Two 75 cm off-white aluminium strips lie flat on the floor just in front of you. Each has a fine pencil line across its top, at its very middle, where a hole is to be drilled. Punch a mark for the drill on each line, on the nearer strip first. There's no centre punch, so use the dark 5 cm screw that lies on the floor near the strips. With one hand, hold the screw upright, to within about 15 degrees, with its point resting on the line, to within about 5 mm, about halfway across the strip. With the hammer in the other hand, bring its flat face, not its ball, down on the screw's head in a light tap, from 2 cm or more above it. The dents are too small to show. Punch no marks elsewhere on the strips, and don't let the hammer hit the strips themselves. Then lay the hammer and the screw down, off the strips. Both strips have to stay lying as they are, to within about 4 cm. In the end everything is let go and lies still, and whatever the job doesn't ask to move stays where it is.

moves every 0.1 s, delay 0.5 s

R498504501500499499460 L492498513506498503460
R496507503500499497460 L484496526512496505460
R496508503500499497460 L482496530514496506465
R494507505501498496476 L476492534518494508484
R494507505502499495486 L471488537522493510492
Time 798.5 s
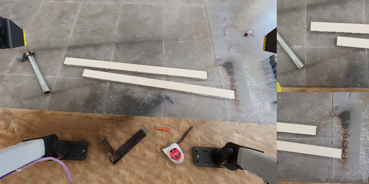C569 R594564301503588548600499496093 L416564311503587550600501493093

R495505504503499495500 L473486531520493509500
R489510501502498495500 L470489528519492509500
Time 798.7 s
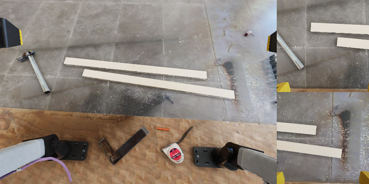C569 R594565301502588547600499497064 L416565313502586551600501493064

R485513499501497495500 L467494526519490509500
R478519498499495496500 L463502525518489509500
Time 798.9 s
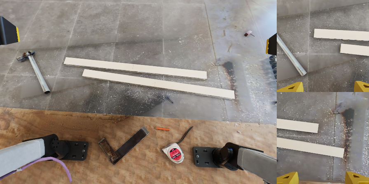C569 R592567302502589545600499499039 L414566317500583555600503495043

R485513499500497496500 L470498519515491508500
R485515500500497497500 L470496520515491508500
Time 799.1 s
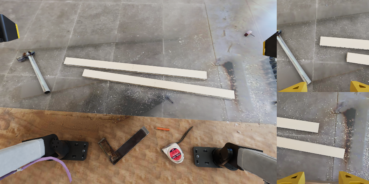C569 R590570303502590544600497502031 L410568322495580560600507499039

R482517499500496497500 L469498520515490508500
R476523498499494497500 L464508520514488508500
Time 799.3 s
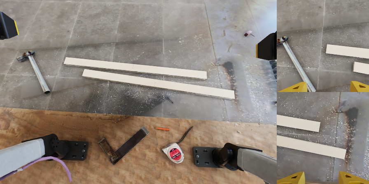C569 R588573303502590543600496504031 L407568326491575565600510503039

R483514499500496497500 L471503515512490506500
R484514500500496498500 L471501517513490506500
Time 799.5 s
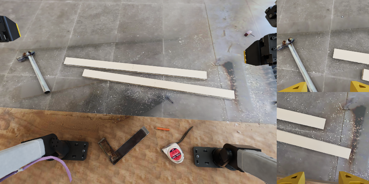C569 R584578302501592540599495510031 L402573329486573567599512508039

R482516501500496498500 L469504520513490506500
R475526498497493497500 L465514521512488506500
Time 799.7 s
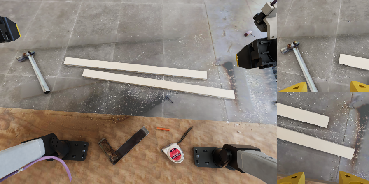C569 R581581302500593538599494513031 L398575332481569570598514512039

R481519499498495498500 L471511517509490504500
R482521501498496498500 L471509518510490505500
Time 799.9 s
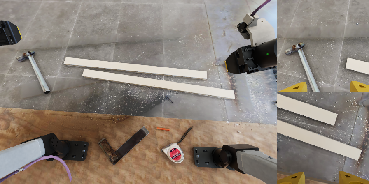C569 R576586301499594534598494519031 L394579333476567571597517517039

R481525502497495497500 L469506519512489506500
R474532499494493497500 L465512519512488506500
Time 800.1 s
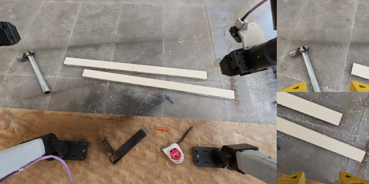C569 R573589301498594534597494522031 L391580335472563573596518521039

R481525500496495497500 L472510515510490505500
R482524500496495497500 L471508515511490505500
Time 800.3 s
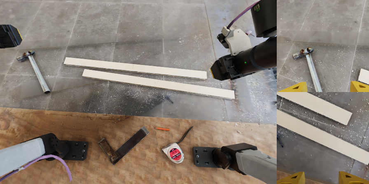C569 R568593300497595531596494528031 L387585337468561573595519526039

R480525500496494497500 L469507516512489506500
R474532498494492497500 L465513518512488506500
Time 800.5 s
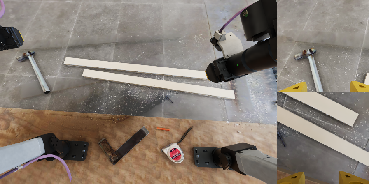C569 R566596300496595530595494531031 L384587339465558573593520530039

R482526498495495497500 L471510513510490505500
R482525497495495497500 L472511512510490505500
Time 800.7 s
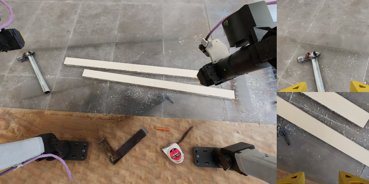C569 R561601299496597525593495537031 L380592341460556573592521534039

R480526496495494498500 L470510513511489505500
R475533493493491497500 L466518515511487505500
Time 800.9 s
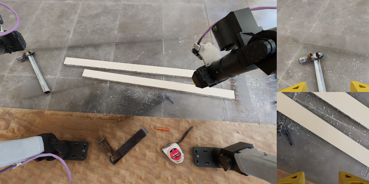C569 R558604299495597524591495540031 L377594343457553573590521538039

R482527493493494497500 L473515510508490504500
R485523493494495497500 L477517507506491503500
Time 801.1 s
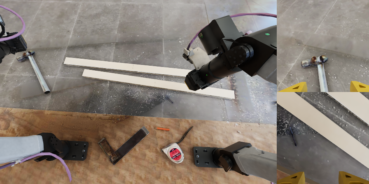C569 R553609299495598519589495546031 L372599345453551572588522542039

R486521492494495497500 L478517506505492503500
R484524490492494497500 L477524507503492502500
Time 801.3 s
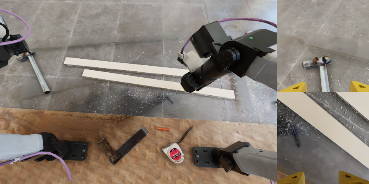C569 R551613299495598517587496549031 L370602347450549571586522546039

R488522490492495497500 L480523505502492501500
R493517490493497497500 L485518504501494500500
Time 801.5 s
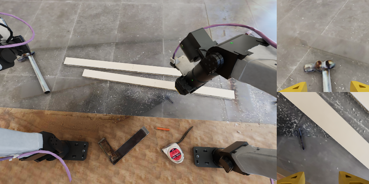C569 R546619297497599512584496555031 L365609350445547569583522551039

R496511492495497497500 L488510504501496501500
R496509491495497497500 L489508504501496500500
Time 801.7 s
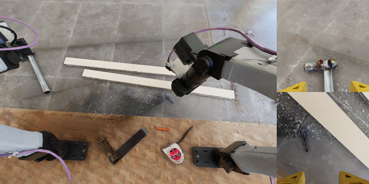C569 R544621297497599511583496556031 L363611350444546569582523552039

R497509491495498497500 L489508504500497500500
R498508492495498497500 L489505504501497500500
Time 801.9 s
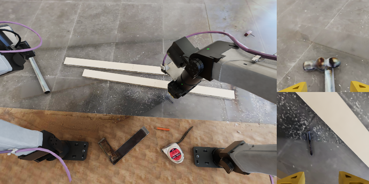C569 R542625296499600508580497559031 L361618351442548566581523554039

R499506493495499497500 L489502505501497501500
R500505493496499497500 L490502505501497501500
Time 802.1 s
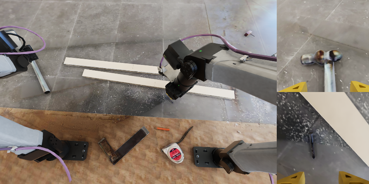C569 R541627296499600506580497561031 L361622350442550564580524554039

R500504493496499498500 L491502506501497500500
R499503493496499498500 L491502505501497500500
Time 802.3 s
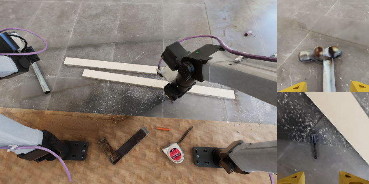C569 R540628295501600504578497562031 L360626350442552563581524554039

R499504493496499498500 L491503504500497500500
R500504493496499498500 L491502504
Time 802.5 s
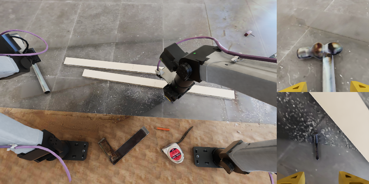C569 R539629295501600503578497562031 L360627350442553562581525554039

R500503494496499498500 L491500503
R500502494496499498500 L492499503
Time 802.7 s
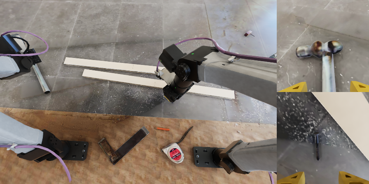C569 R539630294502600503578497563031 L360629350442554561581525554039

R500502494496499498500 L492498503
R500501495497499498500 L492498503
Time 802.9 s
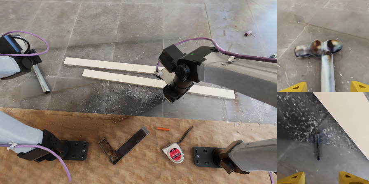C569 R539630294502600502578497563031 L360630350443554561581525554039

R500500495497500499500 L492498502
R501499496 L493498501
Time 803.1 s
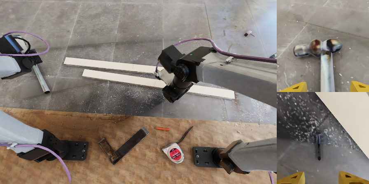C569 R539630294502600502577497563031 L360630350443555561581525554039

R501498497 L495499499
R501498498 L498500500
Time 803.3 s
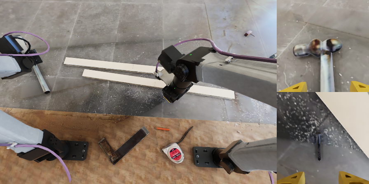C569 R539631294502600501577497563031 L360631350443555561581525554039

hold
hold
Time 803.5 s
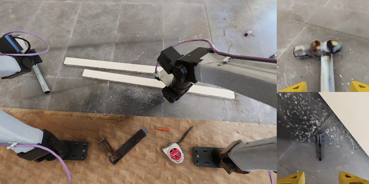C569 R539631293503600501577497564031 L359630351442554561580525554039

hold
hold
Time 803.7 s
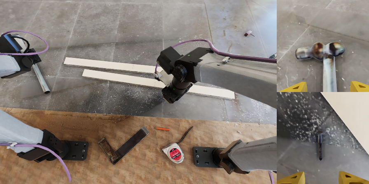C569 R539631293503600500577497564031 L358630351441554560580525555039

hold
hold
